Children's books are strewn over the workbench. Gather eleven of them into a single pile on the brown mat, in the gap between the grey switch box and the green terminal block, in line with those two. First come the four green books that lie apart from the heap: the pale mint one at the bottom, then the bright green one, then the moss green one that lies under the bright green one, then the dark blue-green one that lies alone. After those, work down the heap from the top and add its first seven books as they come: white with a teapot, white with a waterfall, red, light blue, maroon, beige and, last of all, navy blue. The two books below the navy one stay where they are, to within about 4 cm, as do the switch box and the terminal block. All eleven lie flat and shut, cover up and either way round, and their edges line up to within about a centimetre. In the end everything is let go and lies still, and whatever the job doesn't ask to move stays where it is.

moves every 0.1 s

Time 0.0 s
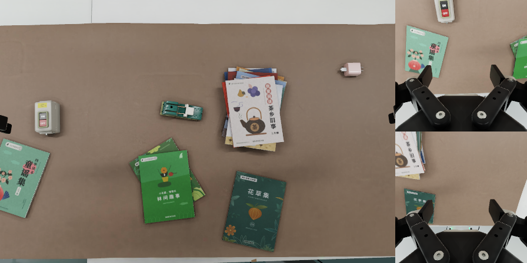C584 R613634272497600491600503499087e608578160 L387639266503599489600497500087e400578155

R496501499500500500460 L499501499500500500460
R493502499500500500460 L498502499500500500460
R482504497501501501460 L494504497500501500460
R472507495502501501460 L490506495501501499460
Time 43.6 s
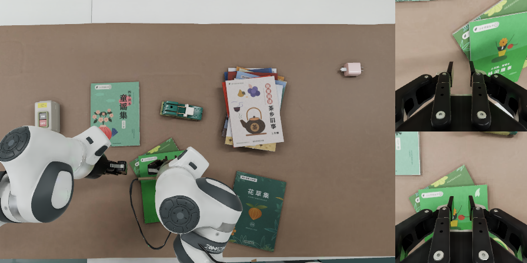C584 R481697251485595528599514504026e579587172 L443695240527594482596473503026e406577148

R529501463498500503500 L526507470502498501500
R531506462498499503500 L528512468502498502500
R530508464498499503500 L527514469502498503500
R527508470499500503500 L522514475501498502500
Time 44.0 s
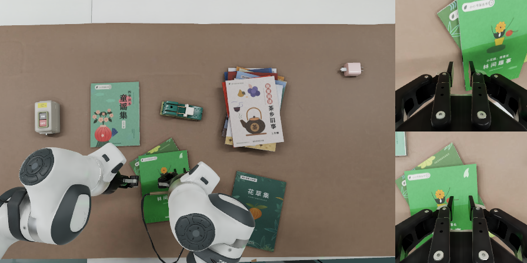C584 R488700241485595526599514505026e582584166 L451698231524595482597476503026e406576142

R523510476499500503500 L518516481501498503500
R519510481499500503500 L514517487501498502500
R515509485499501504500 L512517491501499502500
R512506489500501504500 L510514494
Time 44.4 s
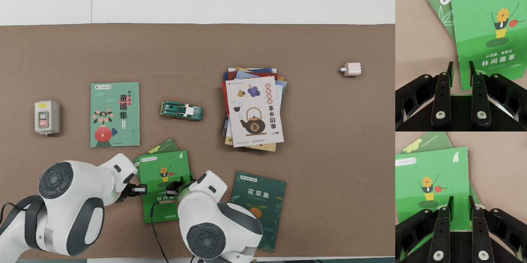C584 R492705236485596525599514506026e584582164 L454702225521596482598479504026e407576141

R509505493500501503500 L508514498501499502500
R507504496500501503500 L506513501
R506503498501502503500 L505514503501499502500
R505504499501502503500 L505515504
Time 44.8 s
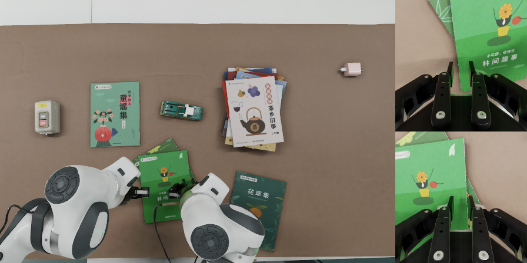C584 R493707234485596524599514506026e584582164 L455704224520596483598481504026e407576141

R504503501501501503500 L505515504501500502500
R504504502501501503500 L505516505
R503505503501501503500 L504516506500500503500
R503504504 L504514506
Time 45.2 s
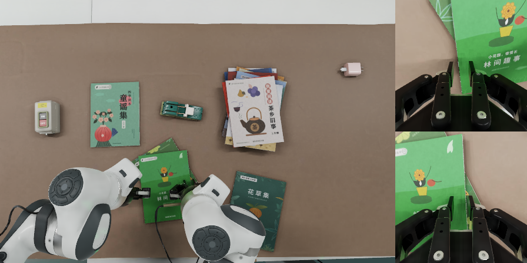C584 R494708233484596524599515506026e584582164 L455706223519597483598482504026e408576141

R502503504 L504512507
R502502505 L505510507
R502502505 L505509508
R502502505 L505509508
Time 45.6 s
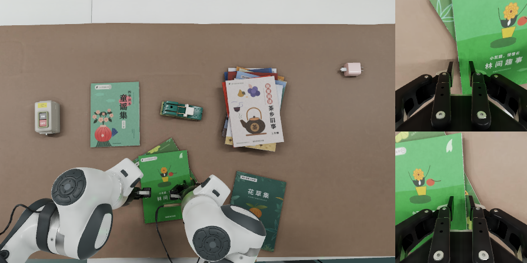C584 R494709233484596524599515506026e584582164 L455707223518597483598483504026e408576142

R502502505 L504508507
R502502504 L504506506
R501501503 L502503505
L500500504
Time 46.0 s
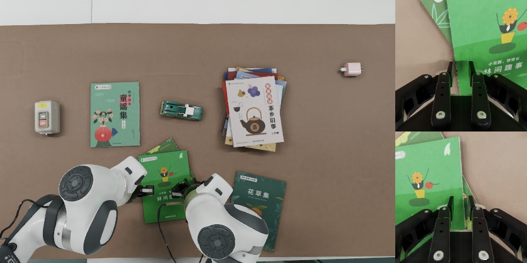C584 R494709234482595525598517505026e584582164 L456709224517597483599483504026e409576145

L499498502
L498497500
L497498499
L497498498
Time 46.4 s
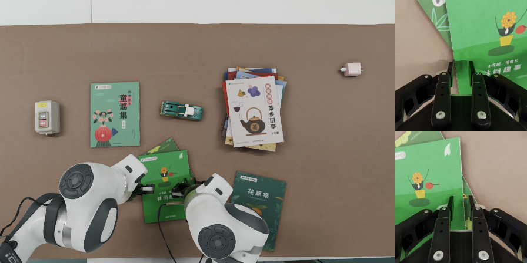C584 R494709234482595525598517505026e584582164 L456709225517597483599483504026e409577146

L498498498
L498498497
L499498497
L499498497
L499498497
L498498497
L498498497
L498498497
L498498497
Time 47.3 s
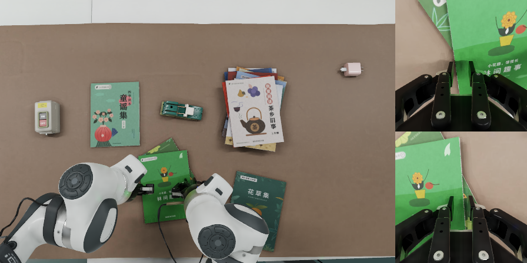C584 R494709234482595525598517505026e584582164 L456709225517597483599483504026e409577146

L498499498
hold
hold
hold
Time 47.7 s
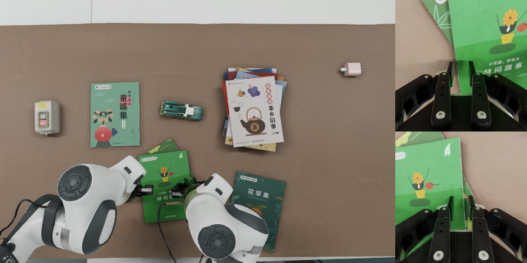C584 R494709234482595525598517505026e584582164 L456709225517597483599484505026e409576145

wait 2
R499502499 L501502500
R499504499 L500504500500501499500
R500505500 L500506500
R500506500 L501508501
R500506501 L501509502
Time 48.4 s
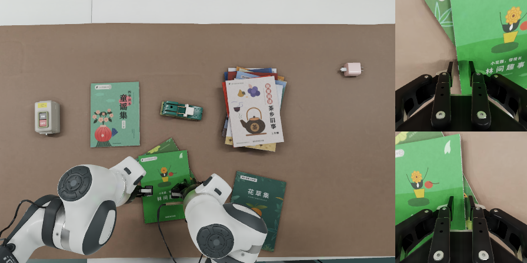C584 R494710234483595525598517505026e584583165 L455710224517597482599484505026e409576145

R500506501 L502510503
R500506502 L502511504
R500506502 L503512505
R500505503 L503513506
